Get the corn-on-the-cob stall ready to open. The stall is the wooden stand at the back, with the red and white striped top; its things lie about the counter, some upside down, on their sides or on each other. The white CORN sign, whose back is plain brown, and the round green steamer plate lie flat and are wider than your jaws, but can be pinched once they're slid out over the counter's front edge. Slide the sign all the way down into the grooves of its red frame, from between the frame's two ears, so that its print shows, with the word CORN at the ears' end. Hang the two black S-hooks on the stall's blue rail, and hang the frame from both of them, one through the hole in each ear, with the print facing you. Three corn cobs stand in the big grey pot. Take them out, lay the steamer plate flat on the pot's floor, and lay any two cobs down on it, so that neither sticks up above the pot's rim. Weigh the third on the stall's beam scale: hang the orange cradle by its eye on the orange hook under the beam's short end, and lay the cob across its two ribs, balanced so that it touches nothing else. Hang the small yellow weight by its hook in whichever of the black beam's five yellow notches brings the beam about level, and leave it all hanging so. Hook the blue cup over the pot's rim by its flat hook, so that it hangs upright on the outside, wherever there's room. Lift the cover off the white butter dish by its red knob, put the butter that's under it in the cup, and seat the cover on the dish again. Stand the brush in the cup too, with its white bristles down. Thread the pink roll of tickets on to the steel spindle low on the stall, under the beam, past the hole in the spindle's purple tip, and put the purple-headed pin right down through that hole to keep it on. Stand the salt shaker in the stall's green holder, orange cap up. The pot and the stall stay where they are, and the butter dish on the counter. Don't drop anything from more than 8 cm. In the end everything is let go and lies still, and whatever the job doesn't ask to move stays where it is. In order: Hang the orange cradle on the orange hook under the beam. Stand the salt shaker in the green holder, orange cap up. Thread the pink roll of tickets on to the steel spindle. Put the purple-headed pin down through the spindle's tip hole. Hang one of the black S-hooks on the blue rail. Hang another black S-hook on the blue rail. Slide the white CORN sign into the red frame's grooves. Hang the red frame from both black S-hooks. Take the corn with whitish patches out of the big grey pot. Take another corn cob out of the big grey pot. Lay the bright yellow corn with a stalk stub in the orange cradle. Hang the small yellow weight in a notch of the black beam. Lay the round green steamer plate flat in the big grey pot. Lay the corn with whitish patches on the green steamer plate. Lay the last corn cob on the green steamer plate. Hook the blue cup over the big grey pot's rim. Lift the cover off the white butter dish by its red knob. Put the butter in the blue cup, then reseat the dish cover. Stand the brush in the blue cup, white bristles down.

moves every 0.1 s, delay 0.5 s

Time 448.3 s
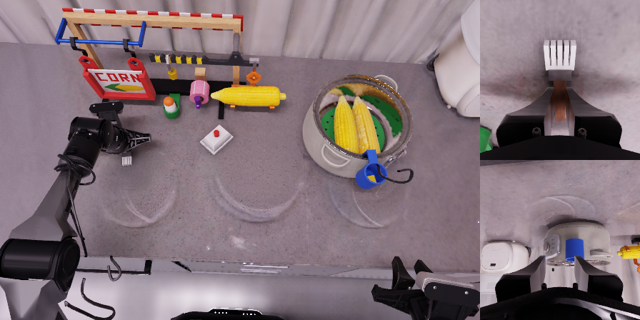C565 R583652267511555583401500513036 L428691349494593537401499488011

R485488522495500520500 L500491500
R476482534492500529500 L500483499
R471480540490500533500 L500474499
R464482542488500535500 L501471500501500501490
R459483541486500535500 L504471500
R454486539483500534500 L518473501504506506490
R451488537482500533500 L534471503507511510490
R447492535479500532500 L554469504511518515490
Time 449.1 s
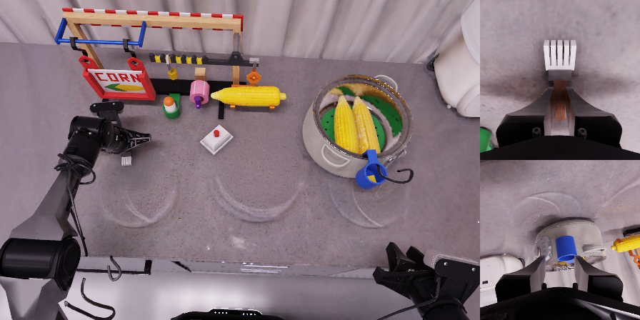C565 R578649275499561579403479515036 L428691349494593535401498488011

R443493532478500531500 L565467505514522517490
R442496528477500528500 L570467503516524517490
R443498523477499525500 L572466501517524516490
R449499516480499521500 L571464498519524514490
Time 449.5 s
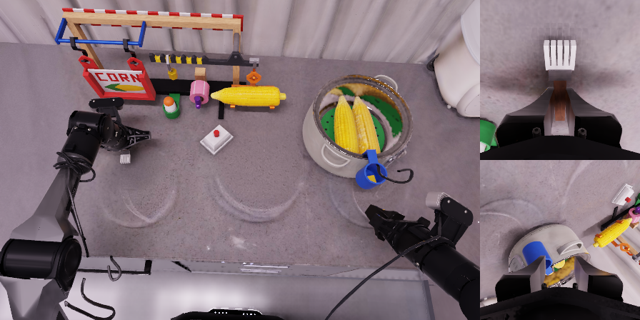C565 R567646291474569568419447523036 L430687349493593535400495491011

R453497509482498518500 L571463495519524513490
R461494502486498514500 L571462492519524511490
R467491497489497511500 L571461488519525510490
R477486490494496507500 L570461484519525509490
